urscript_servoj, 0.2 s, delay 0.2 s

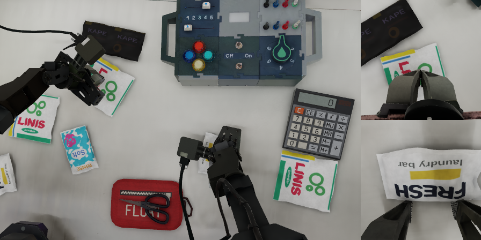R joints 18 23 43 -4 24 -56, 281 -199 20, 1 0 -100, 98 -21 1, 46. L joints -14 31 7 -16 36 42, 474 135 76, 21 -23 -95, -71 -71 1, 0. Camera 297 -187 860, 9 13 -99, 4 -99 -13
servoj([0.3075, 0.3959, 0.7487, -0.0656, 0.4138, -0.9777]) # right
rq_move(81) # right
servoj([-0.2469, 0.5483, 0.1309, -0.2846, 0.6367, 0.7298]) # left
rq_move(255) # left

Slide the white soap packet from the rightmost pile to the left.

servoj([0.4414, 0.4418, 0.6243, -0.0517, 0.4840, -0.8725]) # right
rq_move(80) # right
